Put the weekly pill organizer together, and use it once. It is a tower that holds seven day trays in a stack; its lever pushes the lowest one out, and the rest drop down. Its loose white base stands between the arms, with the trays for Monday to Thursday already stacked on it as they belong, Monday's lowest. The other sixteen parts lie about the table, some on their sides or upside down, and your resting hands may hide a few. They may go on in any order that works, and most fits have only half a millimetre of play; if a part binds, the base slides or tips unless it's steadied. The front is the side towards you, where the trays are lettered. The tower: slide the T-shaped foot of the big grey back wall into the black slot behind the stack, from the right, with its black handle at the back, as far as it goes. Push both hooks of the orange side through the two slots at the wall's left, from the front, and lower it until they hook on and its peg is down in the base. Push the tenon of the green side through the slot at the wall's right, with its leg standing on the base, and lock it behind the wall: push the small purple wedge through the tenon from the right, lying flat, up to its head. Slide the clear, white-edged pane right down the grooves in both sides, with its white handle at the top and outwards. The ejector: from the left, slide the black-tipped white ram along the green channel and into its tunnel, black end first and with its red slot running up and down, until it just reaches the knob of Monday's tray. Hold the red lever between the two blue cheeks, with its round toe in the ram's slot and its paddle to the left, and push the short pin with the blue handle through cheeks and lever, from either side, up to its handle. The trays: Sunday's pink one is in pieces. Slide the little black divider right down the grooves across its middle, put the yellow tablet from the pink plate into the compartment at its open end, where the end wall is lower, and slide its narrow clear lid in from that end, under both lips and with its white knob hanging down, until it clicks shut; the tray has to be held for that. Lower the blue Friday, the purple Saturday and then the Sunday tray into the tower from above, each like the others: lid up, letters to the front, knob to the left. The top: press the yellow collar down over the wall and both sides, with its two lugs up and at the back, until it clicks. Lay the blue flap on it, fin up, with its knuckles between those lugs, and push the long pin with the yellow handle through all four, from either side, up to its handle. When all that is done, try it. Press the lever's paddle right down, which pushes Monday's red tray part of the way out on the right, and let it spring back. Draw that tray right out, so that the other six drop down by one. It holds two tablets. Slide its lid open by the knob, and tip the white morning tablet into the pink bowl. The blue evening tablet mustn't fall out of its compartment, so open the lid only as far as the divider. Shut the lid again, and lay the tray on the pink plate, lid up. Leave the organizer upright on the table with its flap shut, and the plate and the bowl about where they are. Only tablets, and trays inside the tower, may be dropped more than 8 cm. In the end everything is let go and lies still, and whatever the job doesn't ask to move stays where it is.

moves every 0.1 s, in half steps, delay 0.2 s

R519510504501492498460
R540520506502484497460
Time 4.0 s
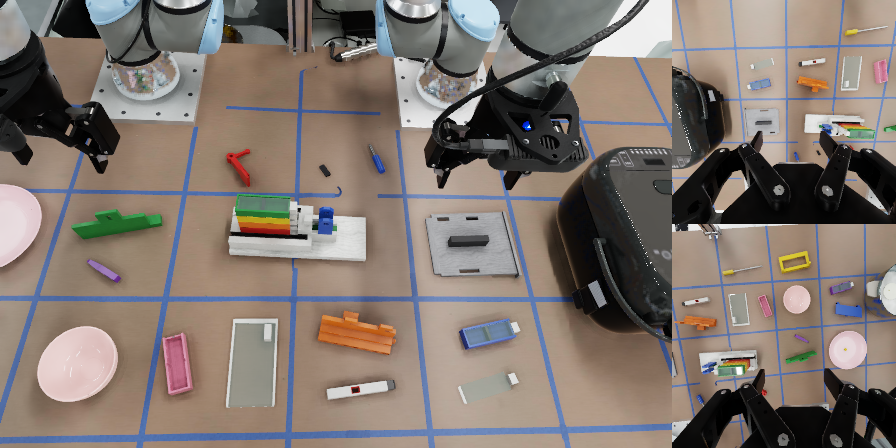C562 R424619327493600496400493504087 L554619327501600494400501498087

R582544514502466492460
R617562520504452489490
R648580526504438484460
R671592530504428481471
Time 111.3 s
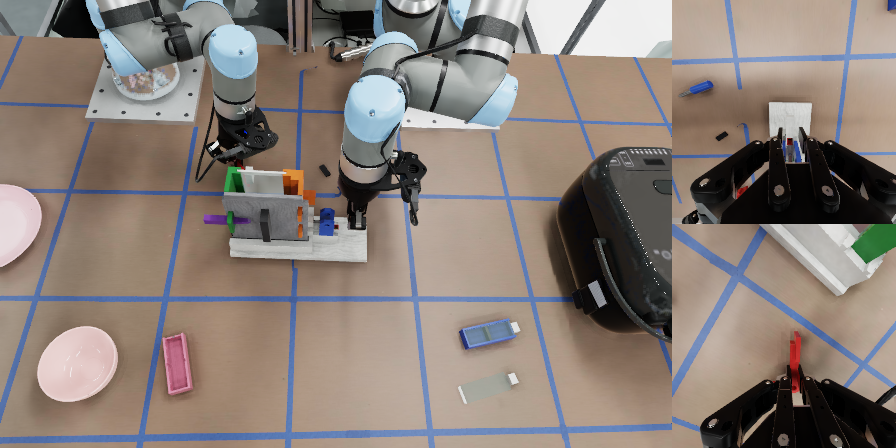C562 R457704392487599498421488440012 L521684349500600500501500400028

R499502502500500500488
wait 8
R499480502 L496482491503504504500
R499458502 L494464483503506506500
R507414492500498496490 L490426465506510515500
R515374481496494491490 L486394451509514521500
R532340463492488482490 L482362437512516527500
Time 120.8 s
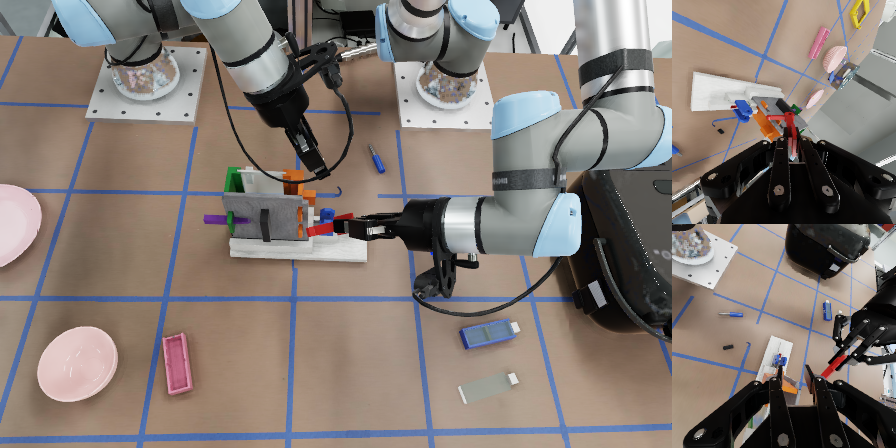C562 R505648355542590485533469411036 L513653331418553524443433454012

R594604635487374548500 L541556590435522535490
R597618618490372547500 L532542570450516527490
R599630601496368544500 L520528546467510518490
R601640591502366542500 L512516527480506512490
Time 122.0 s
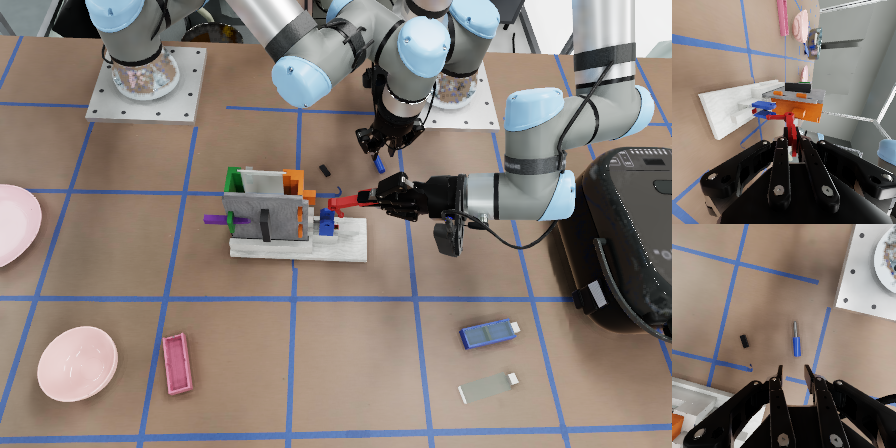C562 R537686391496599513595499531036 L522665349410539517460408499012

R509516508503488502500
R505508503502494501500
R503504502
hold
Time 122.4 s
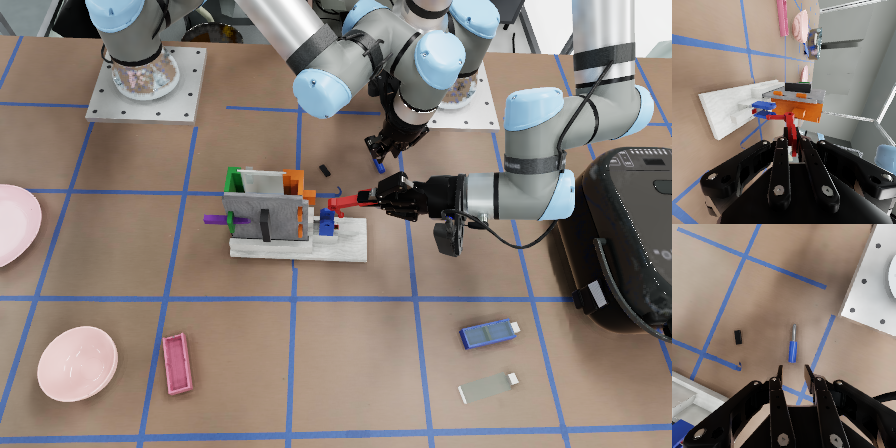C562 R539690393492598516591500542036 L522665349410539517460408499012

hold
hold
hold
hold
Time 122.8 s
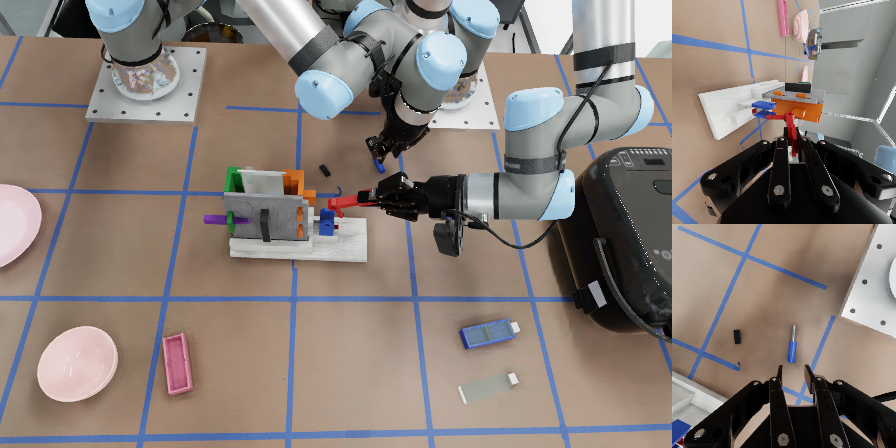C562 R540691394492598516590500543036 L522665349410539517460408499012

hold
R496518503500504500500
R497536505500510500500
R495558509500514500500
R493574512500520500500
R493572512500516500500
R493566512500512500500
R493550508500508500500
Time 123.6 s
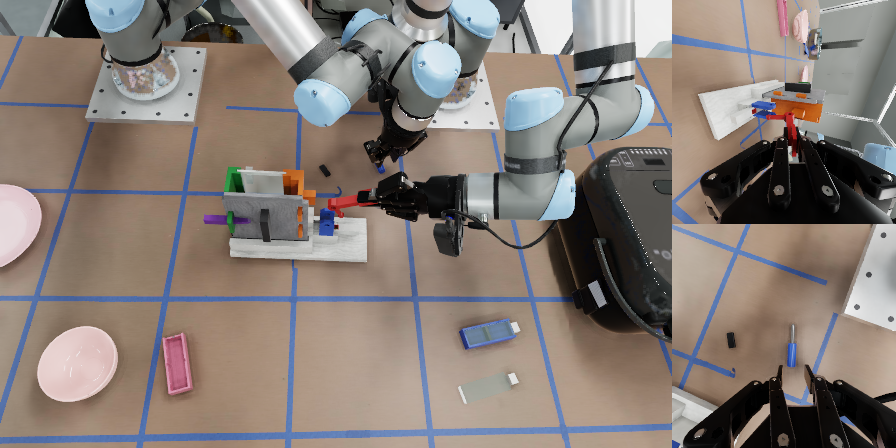C562 R540697395493598516592500539036 L522665349410539517460408499012

R494538506
R496524503500502500494
R498516503500502500494
R499510502500500500464
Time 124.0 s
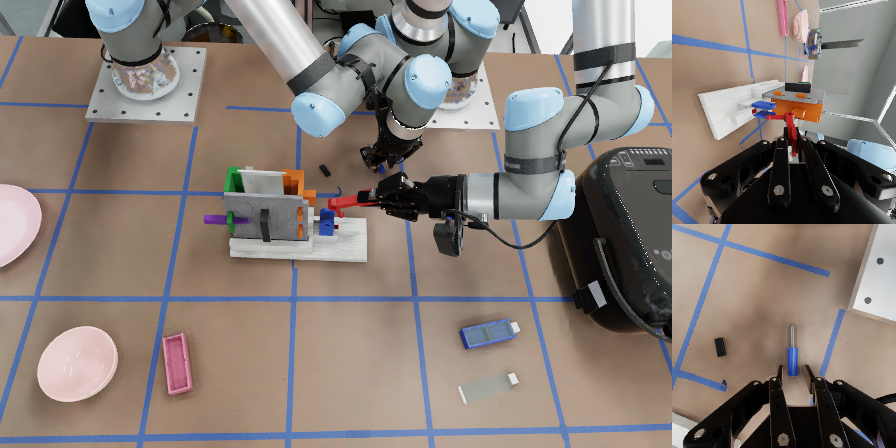C562 R539703396494598516594500535036 L522665349410539517460408499012

R499506502500500500464
R499504502500500500467
R499502502500500500470
R500500500500500500479
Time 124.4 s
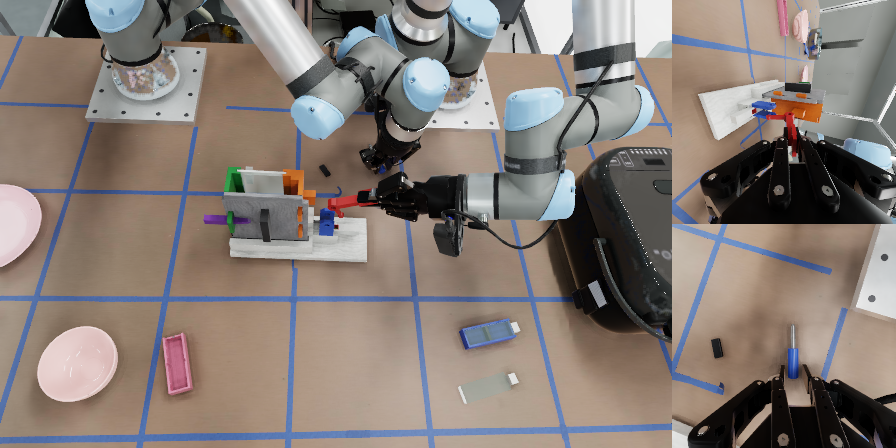C562 R539704396494598516594500535026 L522665349410539517460408499012

R498500499500500500484
R498500499500500500484
R498500499500500500484
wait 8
R499480502
R499460502
R491432500498524503490
R487406495492548507490
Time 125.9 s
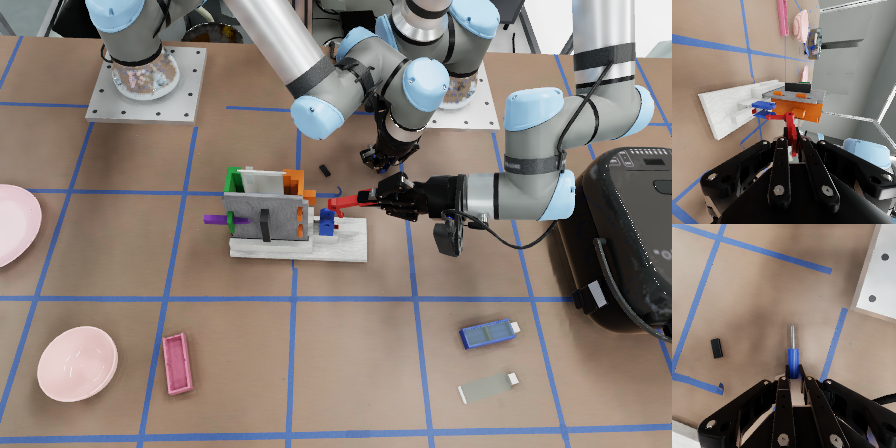C562 R539704396494598516594500535016 L522665349410539517460408499012

R473412492485594510490
R460426489481630514490
R450444488478660515490
R442456488476676514490
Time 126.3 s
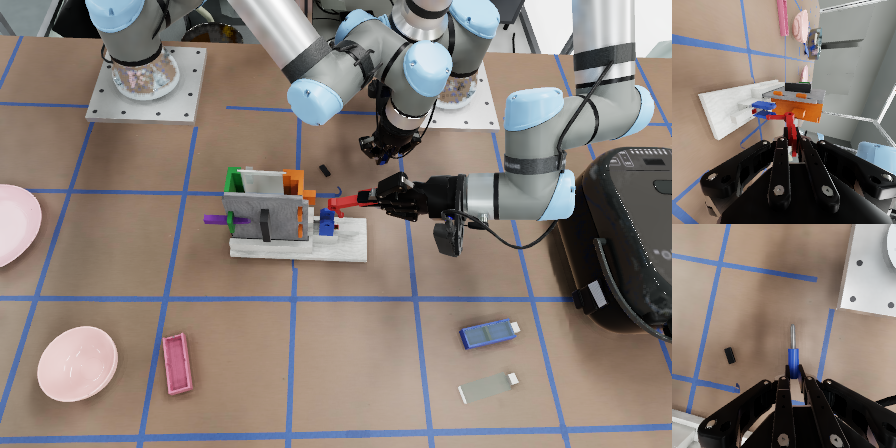C562 R537696396494599515598503517016 L522665349410539517460408499012

R440464485475686511490
R436466483475690509490
R434468479476696505490
R430468477476700502490
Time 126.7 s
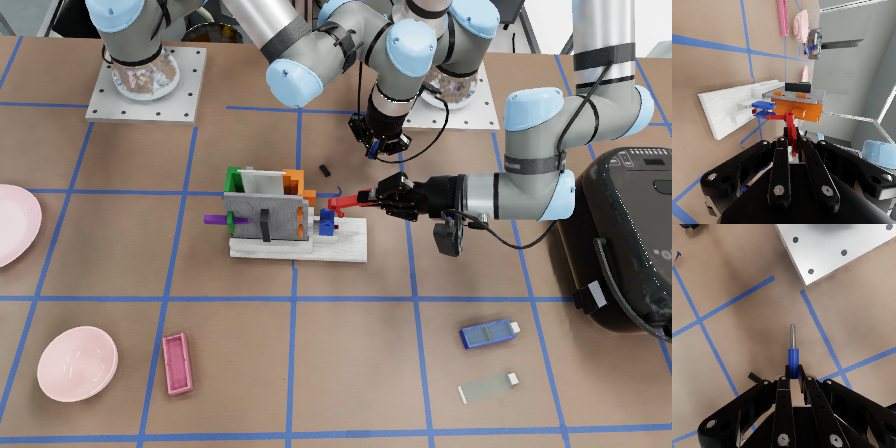C562 R531690395496600509587508452016 L522665349410539517460408499012

R426470472475706500490
R424470469476710498490
R422470463476714494490
R422470459476718489490
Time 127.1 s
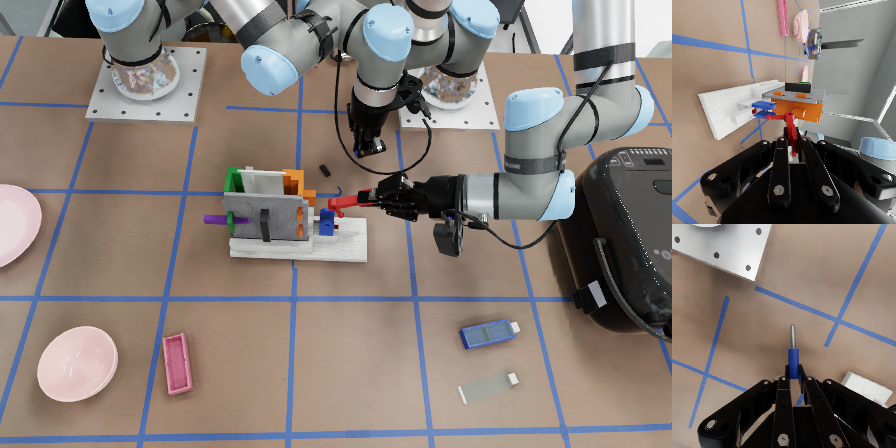C562 R524687393498600502533503406016 L522665349410539517460408499012

R425472449477722485490
R430472440477724480490
R439474434476718477490 L497506501
R448476430478710474490 L496514500
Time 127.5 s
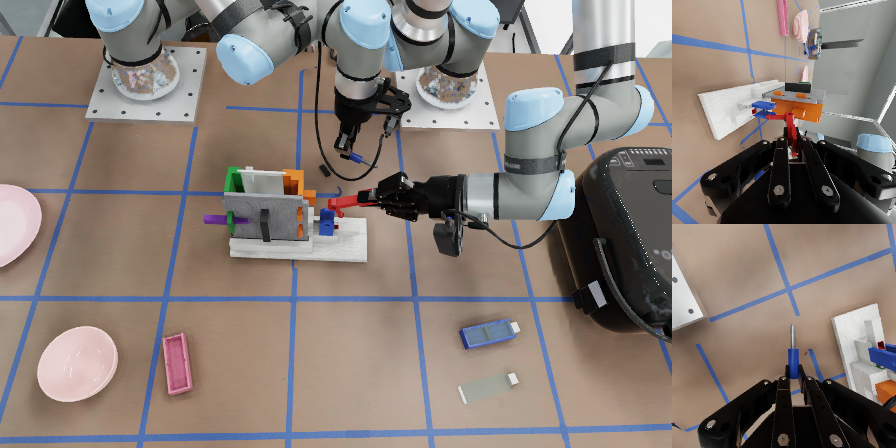C562 R516685389498600495461495408016 L522665349410539517460408499012

R456482427481684476490 L493520501
R465486428483658477490 L491526500
R475496431487614482490 L491526500
R483502440491574488490 L493524501
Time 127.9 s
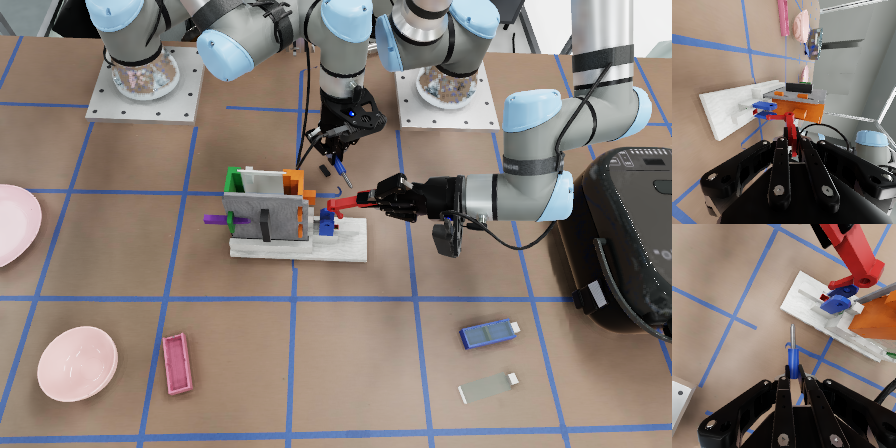C562 R511683383499599488409494460016 L522666349410539517460408499012

R490504456495540493490 L495518502
R495506472497520496490 L496512500
R498502483499510497490 L497506501
R499500490 L497504501
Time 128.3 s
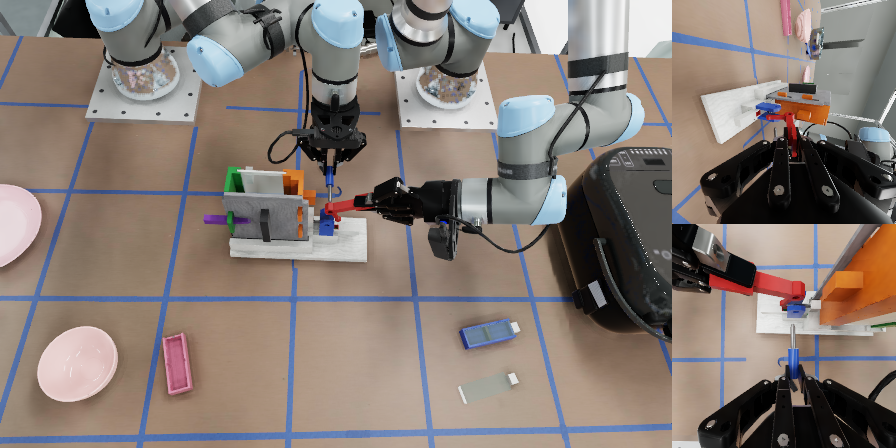C562 R508683376500599483400499497016 L521669349410539517460408499012

R499498493
R500498496
hold
hold
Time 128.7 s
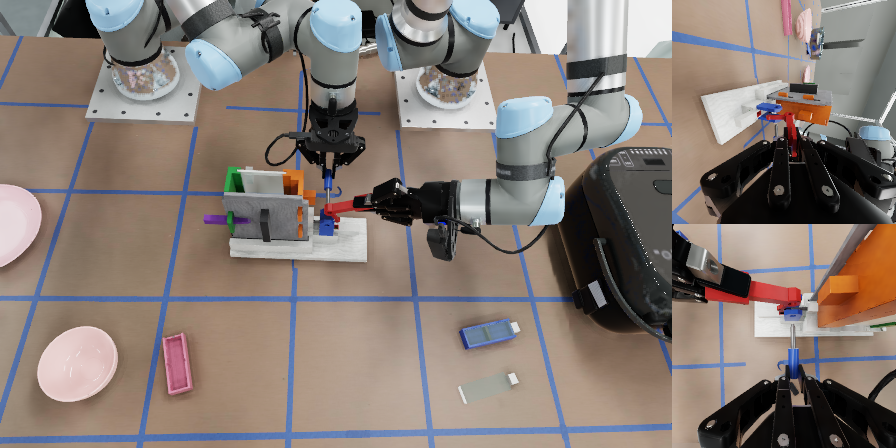C562 R508683374500599483400500500016 L521669349410539517460408499012

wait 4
L499506497
L497512496500502500490
L497514496
L497514496
L498512495
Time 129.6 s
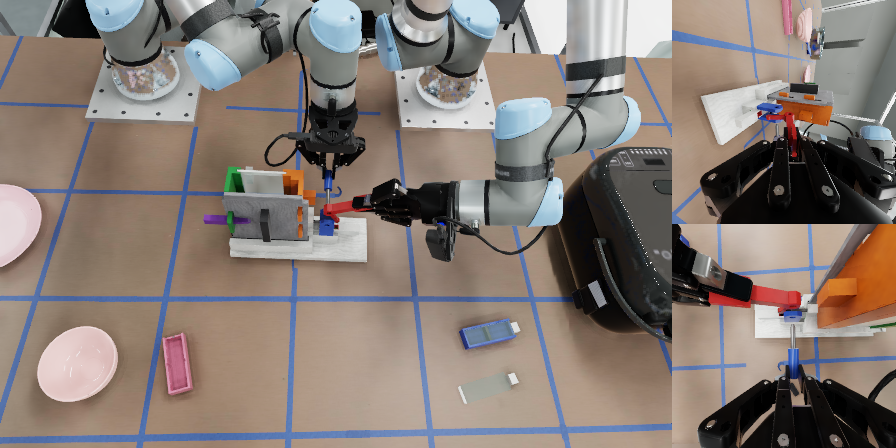C562 R508683374500599483400500500016 L520670349410539517460408499012

L500510496
L499510497
L501510498
L501506498
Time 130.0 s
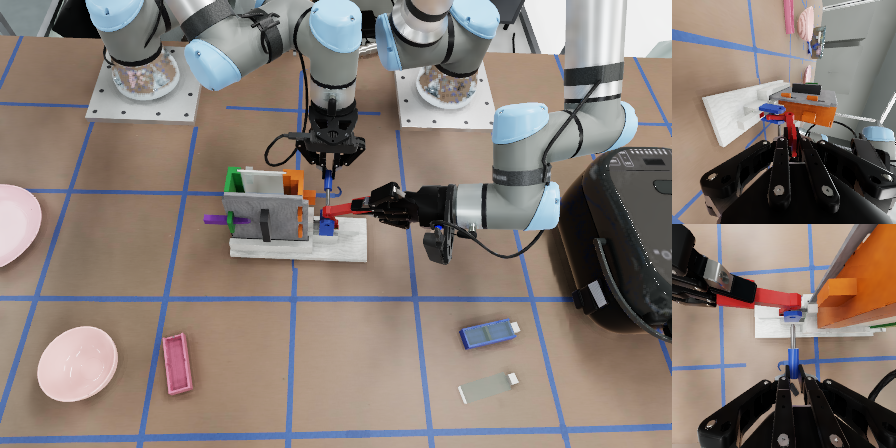C562 R508683374500599483400500500016 L520672349410539518460408499012

L500504500
hold
hold
hold
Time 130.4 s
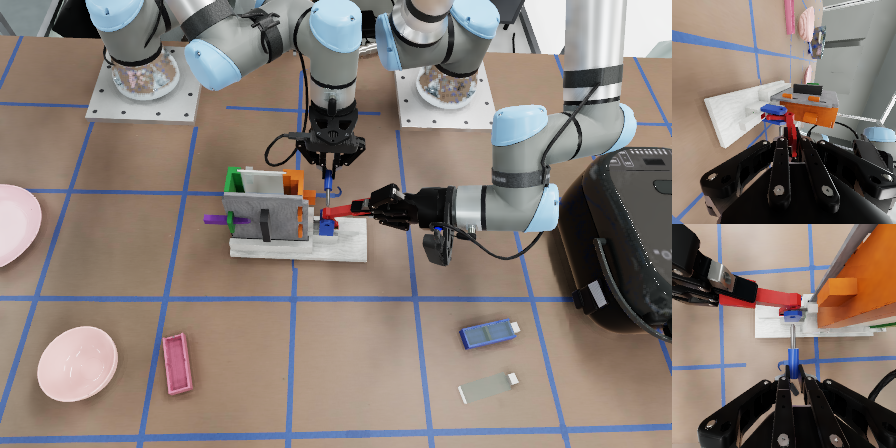C562 R508683374500599483400500500016 L520672349410539518460408500012

L500508500
L500514500
L500518500
L502522501
L500520500
L500518500499502497490
L500514500500502496490
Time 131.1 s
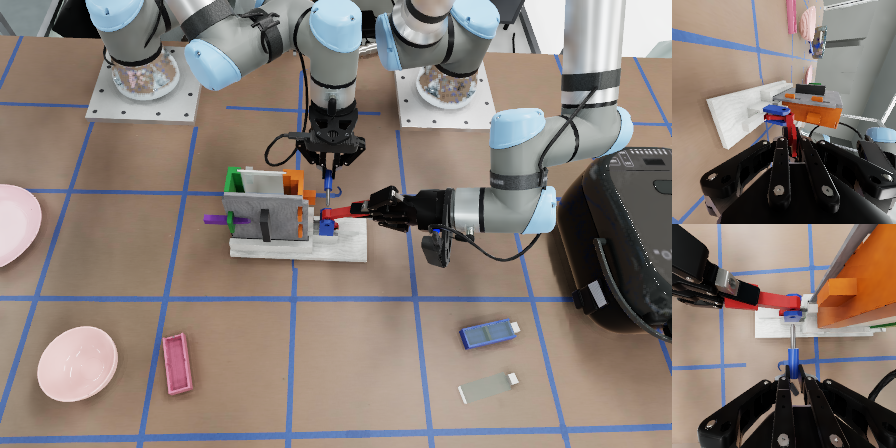C562 R508683374500599483400500500016 L520674349410539518460408500012

L500510500499500493490
L500506500501500494490
hold
hold
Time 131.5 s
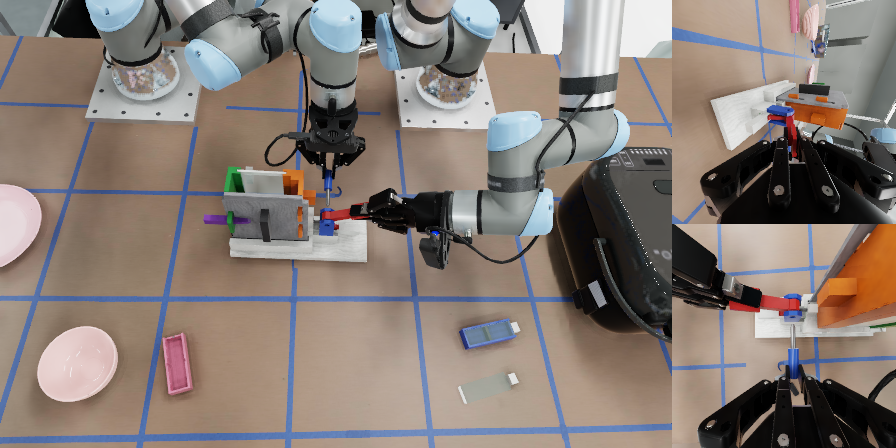C562 R508683374500599483400500500016 L520676349411541518459409500012

hold
hold
hold
hold
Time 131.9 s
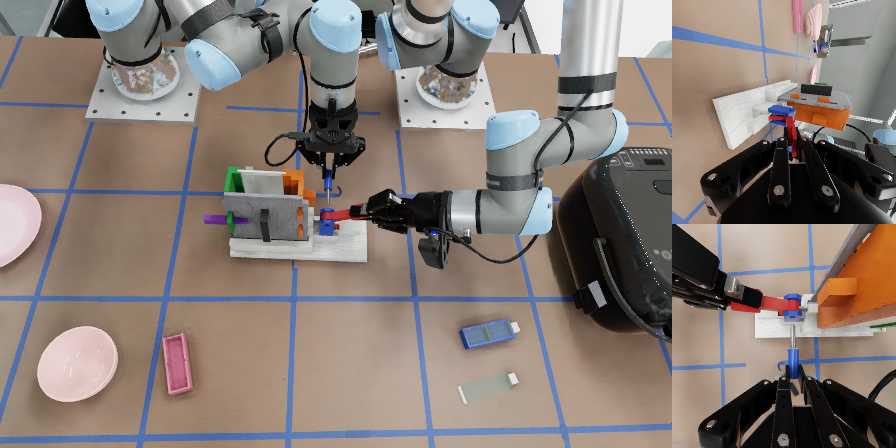C562 R508683374500599483400500500016 L520677349411542518457410500012

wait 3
R499500493
R500500484
R501500482
R500500479
R501500482
R500500484
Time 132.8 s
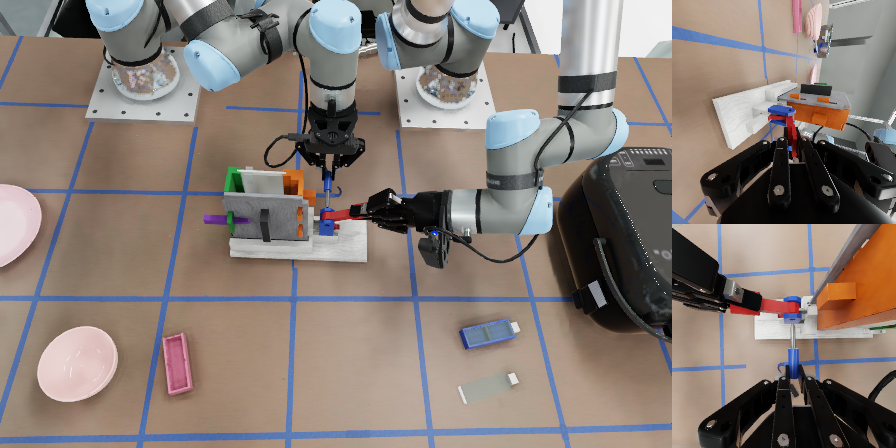C562 R508683373500599483400500500016 L520677349411542518457410500012

R500500484
R502502485
R500502488
R500502491
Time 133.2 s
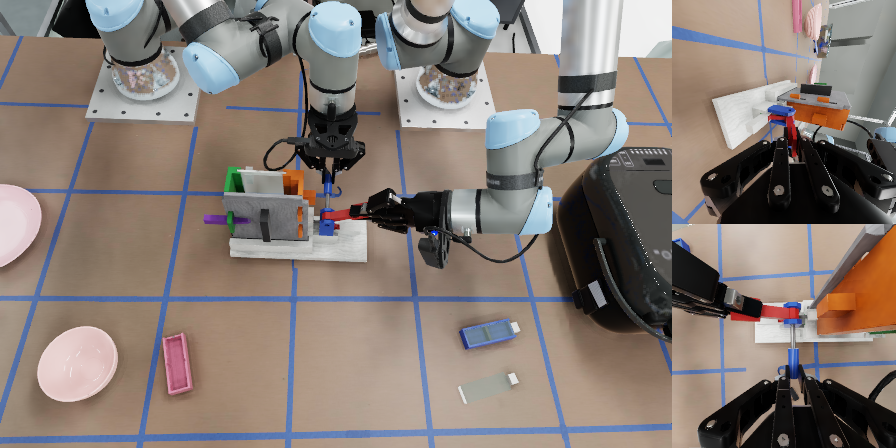C562 R508683371500599483400500500016 L520677349411542518457410500012

R500502496
hold
hold
hold
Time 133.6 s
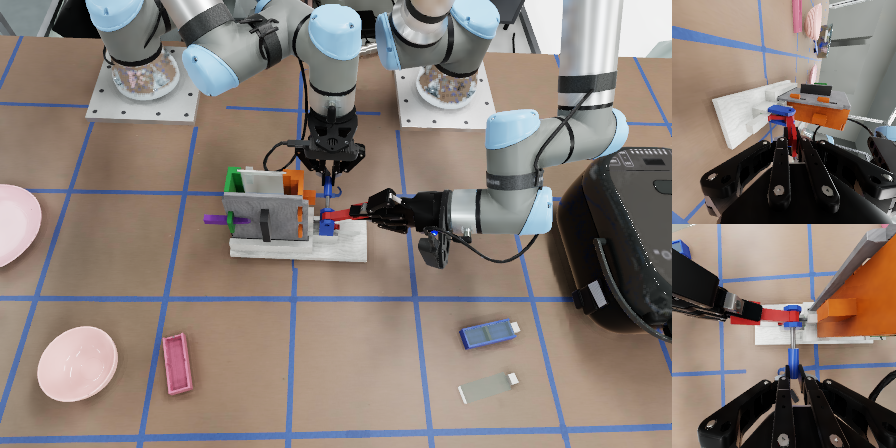C562 R508683370500599483400500500016 L520677349411542518457410500012

R499500493
R501500487
R501500482
R500500479
R500500479
R500500479
R499500477
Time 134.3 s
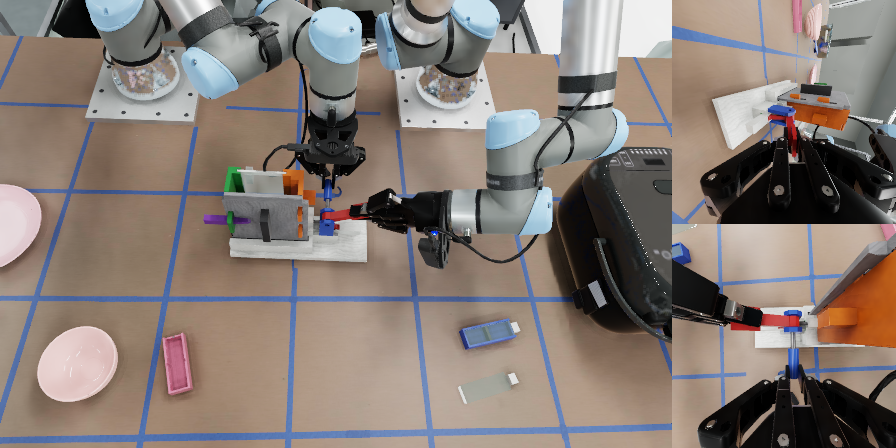C562 R508683368500599483400500500016 L520677349411542518457410500012

R499500477
R499500477
R499500477
R499500477
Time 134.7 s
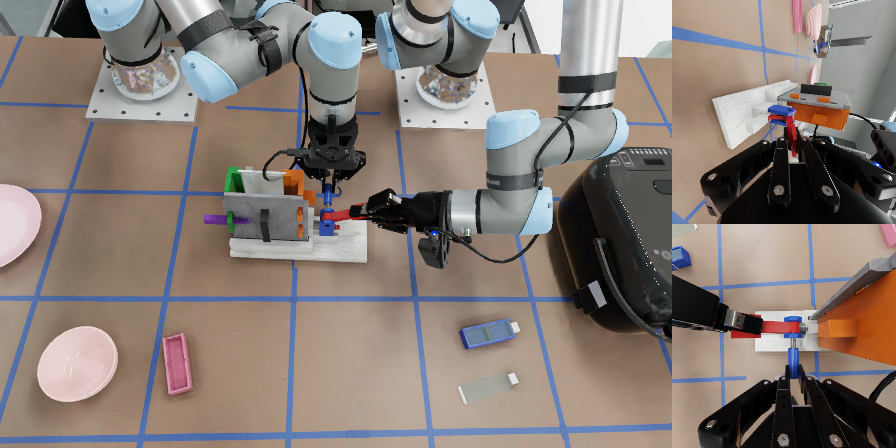C562 R508683365500599483400500500016 L520677349411542518457410500012

R500502479
R500502484
R500500488
R499500493
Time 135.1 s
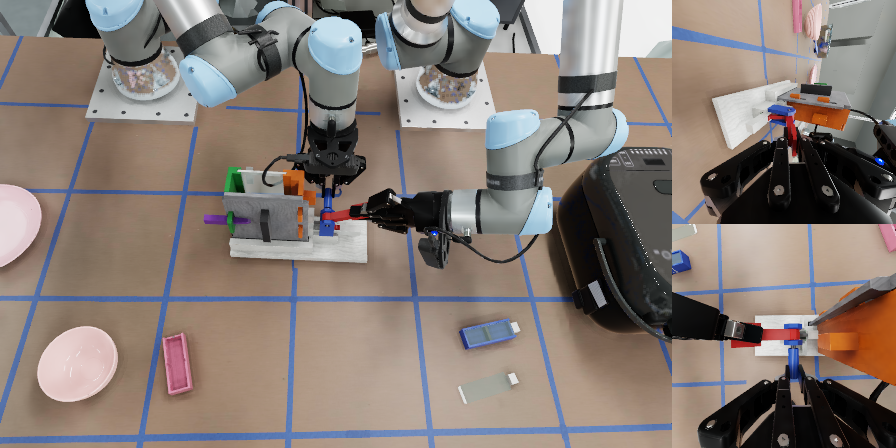C562 R508683362500599483400500500016 L520677349411542518457410500012

hold
hold
hold
hold
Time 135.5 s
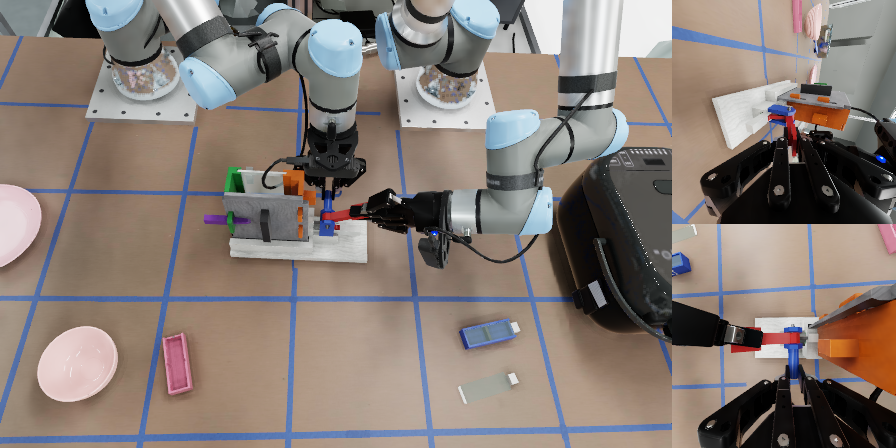C562 R508683361500599483400500500016 L520677349411542518457410500012

R500500500500500500514 L500500500500500500514
R500500500500500500512 L500500500500500500512
R500500500500500500512 L500500500500500500512
R500500500500500500512 L500500500500500500512
R500500500500500500511 L500500500500500500510
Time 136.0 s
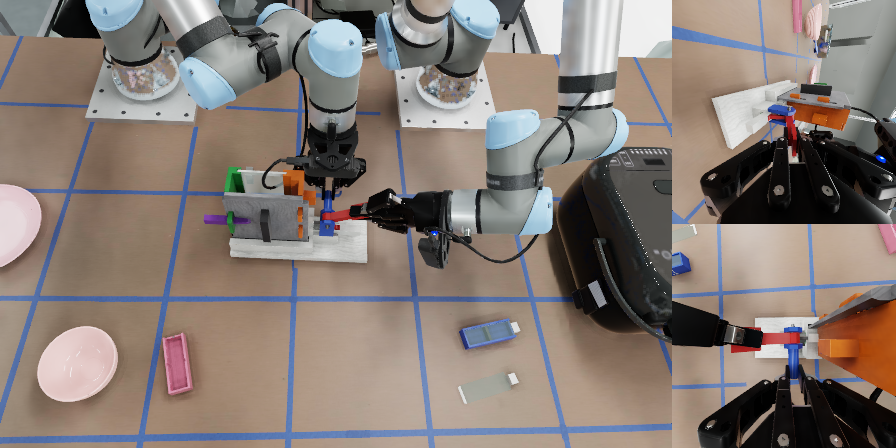C562 R508683361500599483400500500016 L520677349411542518457410500013

hold
hold
hold
R501486503 L516492495
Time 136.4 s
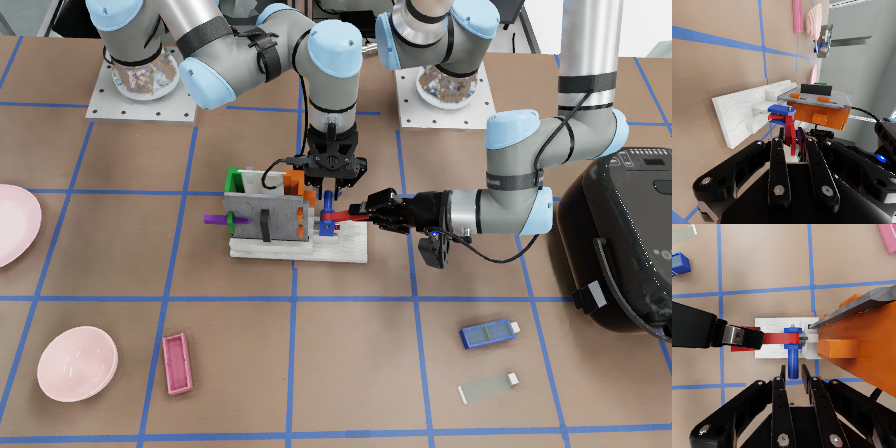C562 R508683361500599483400500500028 L520677349411542518457410499024

R500474504 L534484492
R500456509 L566470484498502499500
R501442510 L592458478495502497500
R500444509 L611474452475514479531
R500450509 L623494431457524462531
R501464507 L629516412441540446531
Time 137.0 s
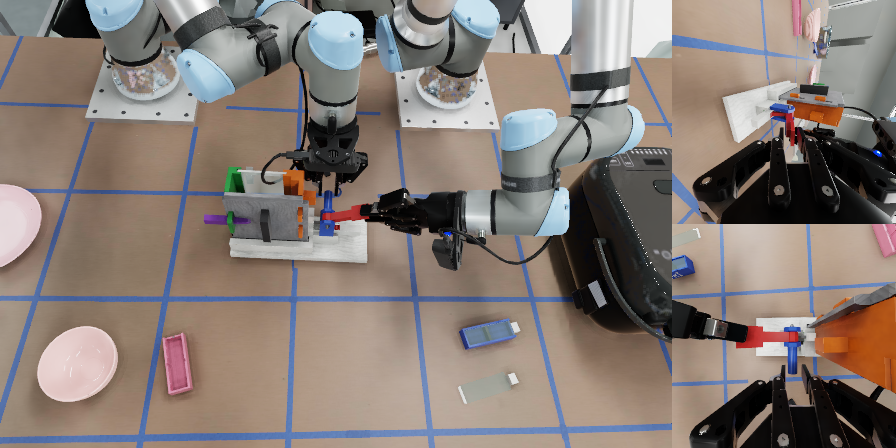C562 R508679362500599483400500500028 L527674347412543519456410500024

R500476504 L634530396431550434531
R501486503 L636538388432562430521
R502492501 L636540384434568426506
R500496500 L635544381439574425500
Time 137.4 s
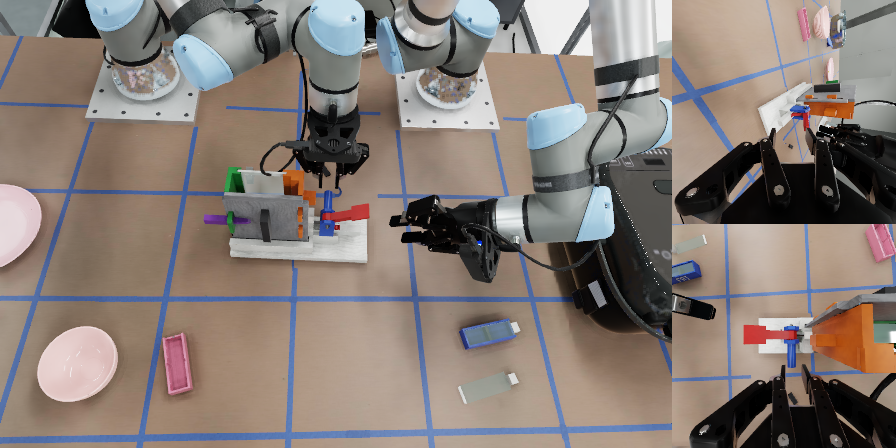C562 R508675363500599483400500500028 L542675338424563519442423526052

L635542381443578422500
L635542378447580422500
L635540378453582421500
L629538384461582423500
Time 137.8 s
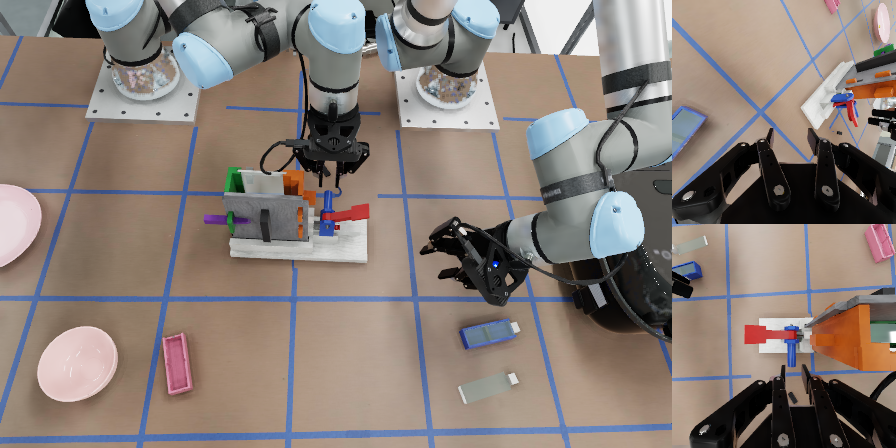C562 R508674363500599483400500500028 L558680324454587517436454561055

L622536389469580425500
L607530404478572433500
L594526415487562442500
L571520434491548454500
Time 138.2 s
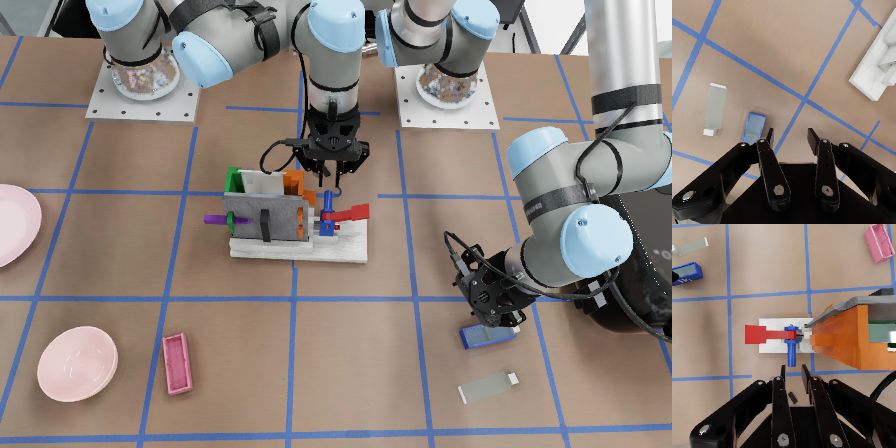C562 R508674363500599483400500500028 L574685311489599510452486586055

L554516448495538463500
L535510467498526476500
L521506479499516486500
L509504489499508493500
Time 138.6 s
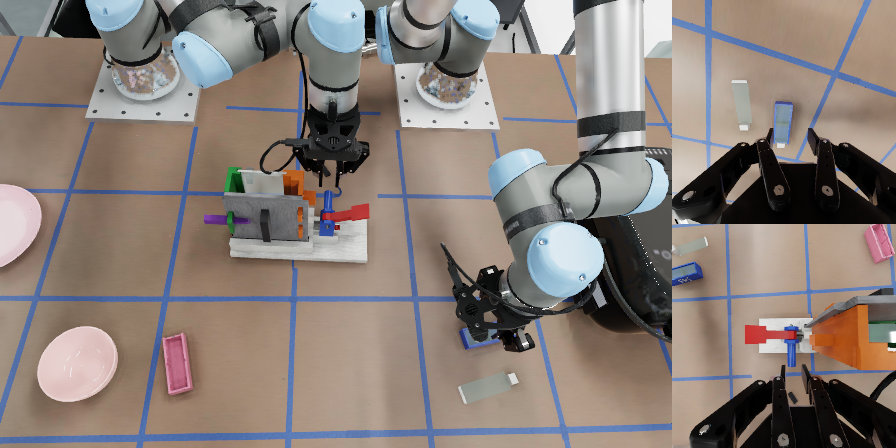C562 R508674363500599483400500500028 L584688302512599505470498596055

L504502493
L500502496
hold
hold
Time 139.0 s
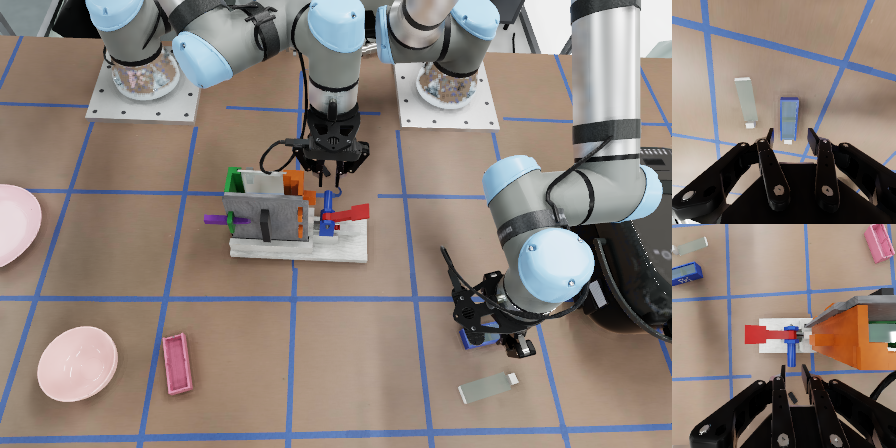C562 R508674363500599483400500500028 L586688300517598504475500597055

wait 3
L503518502
L507536504
L510558506
L514574508
L514574508
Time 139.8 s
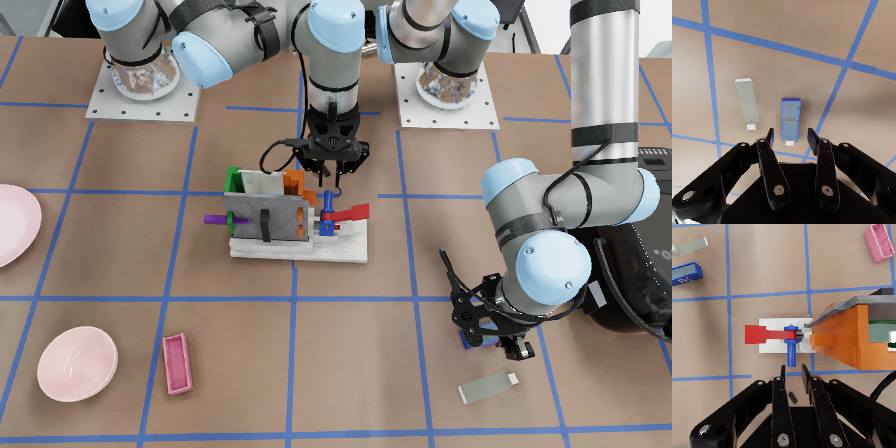C562 R508674363500599483400500500028 L586690300517598504476500597055

L512568507
L509552505
L507538504
L505526503502500501494
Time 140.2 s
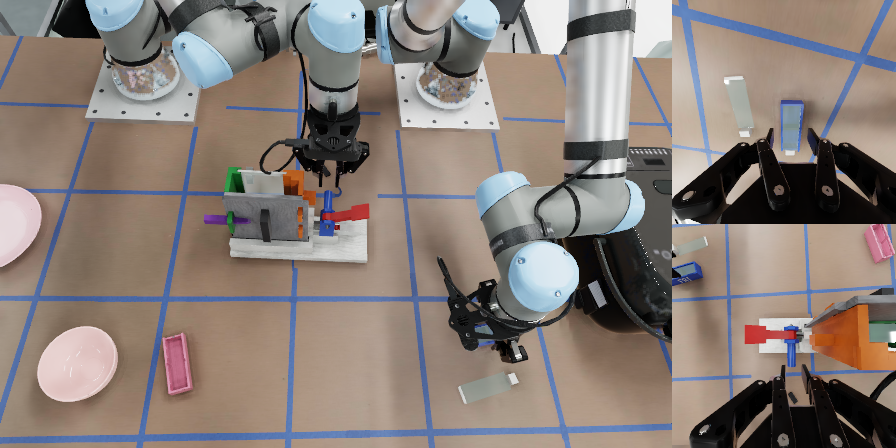C562 R508674363500599483400500500028 L587698300517598504476500597055

L504516505502500501494
L503510504500500500460
L503506504500500500460
L503504504500500500460
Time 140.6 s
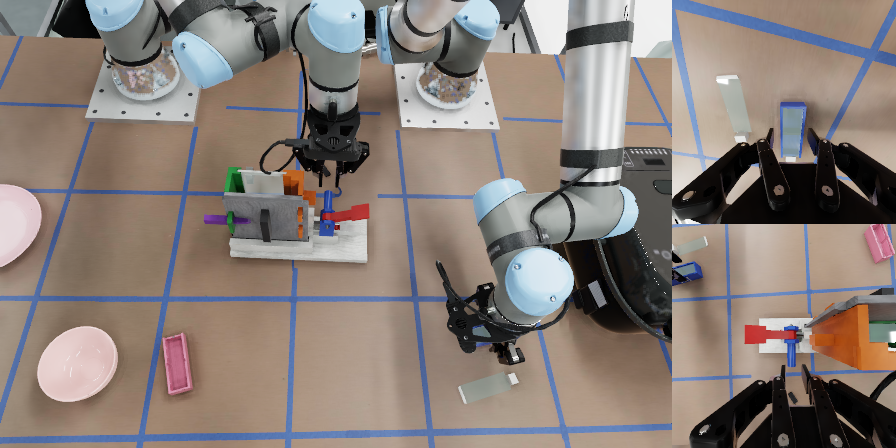C562 R508674363500599483400500500028 L588702300517598504476500597054

L501502503500500500460
L501502503500500500460
L501502503502500501464
L501502503502500501464
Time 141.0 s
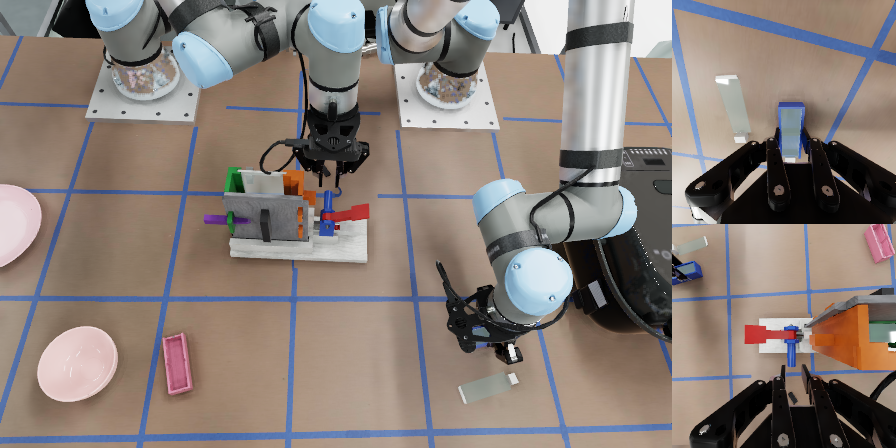C562 R508674363500599483400500500028 L588702300517598504476500597036

L501502503502500501464
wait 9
R488494514499506493528 L501482503
R474488527502510485528 L501464503
R445474554502520467528 L486428508
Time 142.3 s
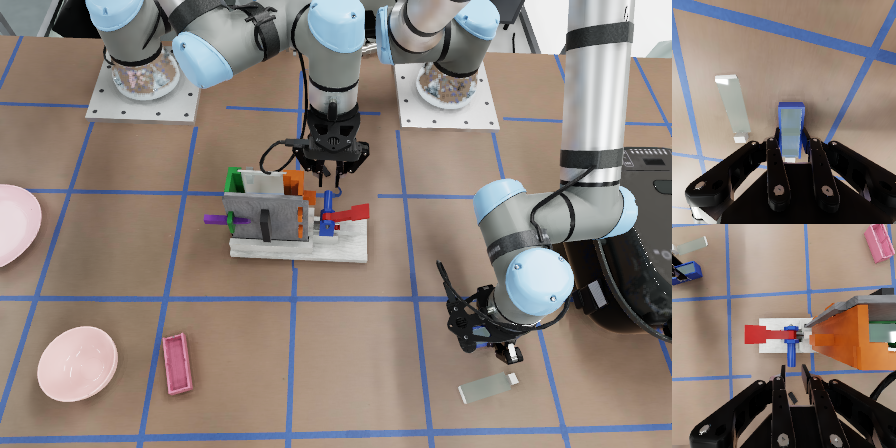C562 R508674363500599483400500500028 L588702300517598504476500597036

R418464578507528451528 L471392511
R392454598512536438519 L433376526503504499490
R374450610517542429500 L399370542503506499490
R353452603526550432500 L371370554504508500490
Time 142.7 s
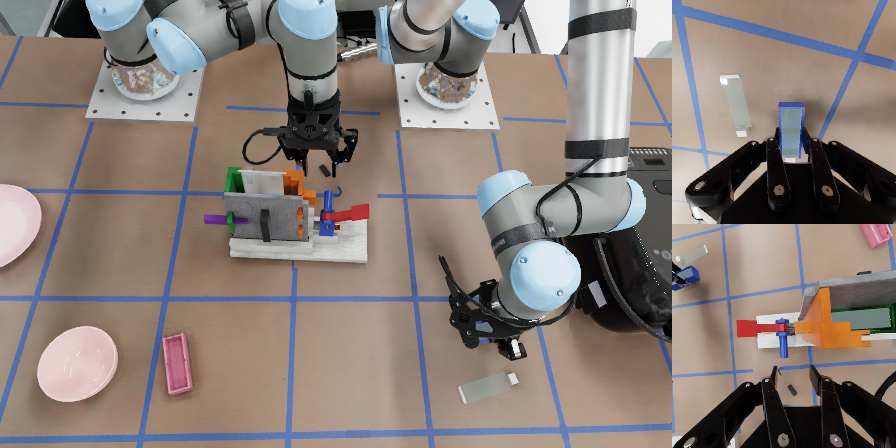C562 R502671368510598484401512507054 L587696302517598505476499597036

R337458590536554435500 L355372563505510498490
R324476548548558456500 L346374567507510499490
R316492509557558472500 L342374570507510499490
R320510466561554493500 L339376570506510501490
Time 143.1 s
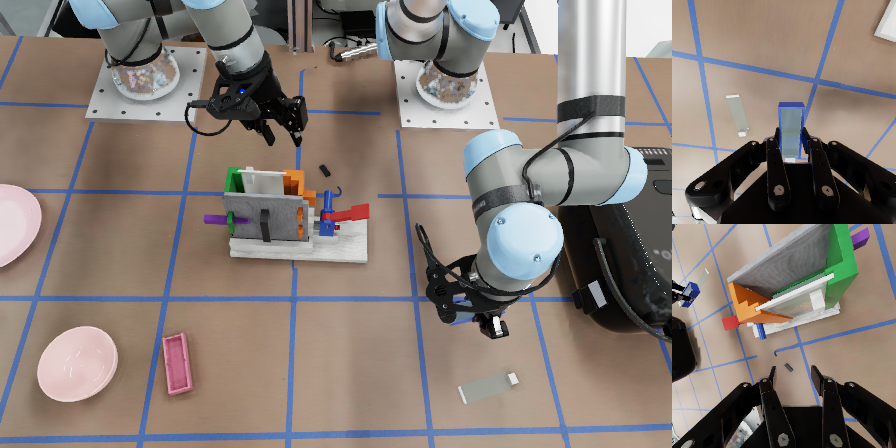C562 R484665380535593490411536529056 L573681307517598507479497598036

R321522434565552511500 L339376570506510501490
R324526408561548523500 L335382573506510501490
R326530393558544532500 L333388574506512501490
R329530379548538536500 L326400577506512501490
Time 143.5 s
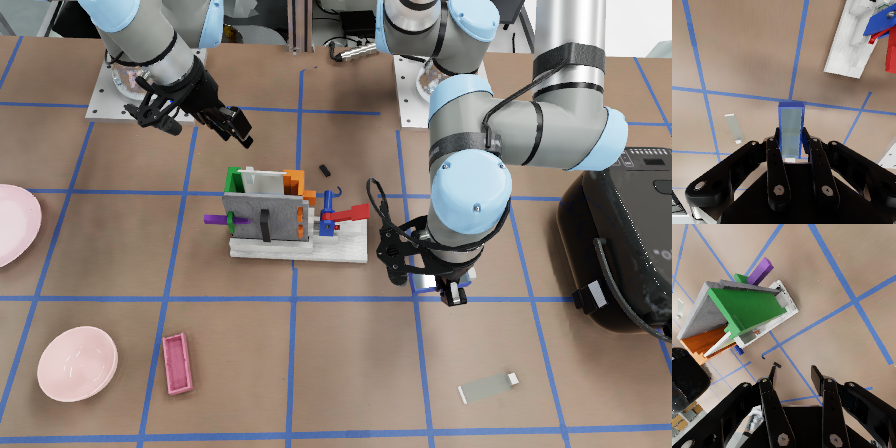C562 R463666377539592504423530557056 L554667316517598509483494598036

R331528371541536537500 L323408579508512502490
R336526362529530534500 L317422581508512502490
R338522356518528533500 L313434583509512500490
R341518349507524529500 L311444584509512500490
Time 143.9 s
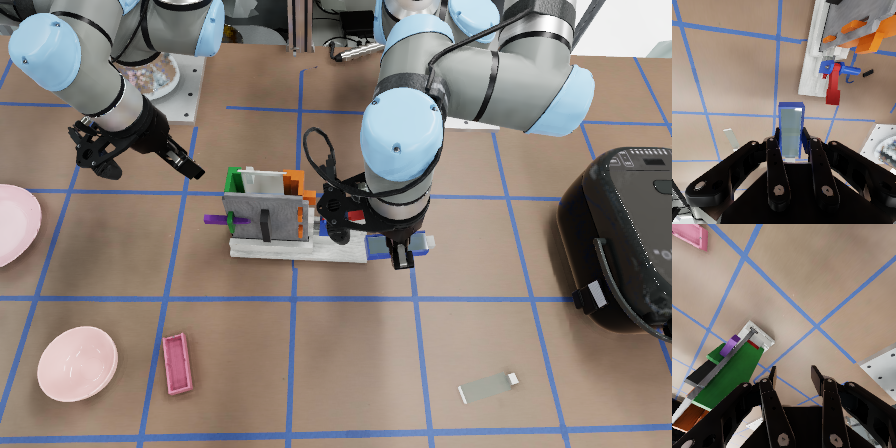C562 R442669363528594518432506573056 L533655324517598511488491599036

R343514346499520527500 L310456586509512500490
R347510343494518524500 L310462586509512500490
R349508340489516524500 L312466585508512502490
R349508340486516522500 L326470577508510502490
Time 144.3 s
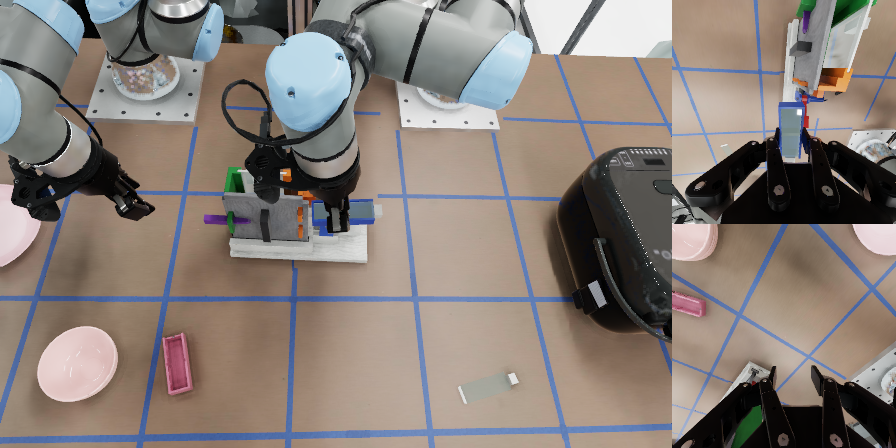C562 R423671345518596521440494580056 L511648334518597514493487599036

R349510340486514522500 L341472571508510502490
R349514340485516519500 L375492556506508501490
R350518338486516517500 L404510545504506500490
R352524339487520515500 L439524530
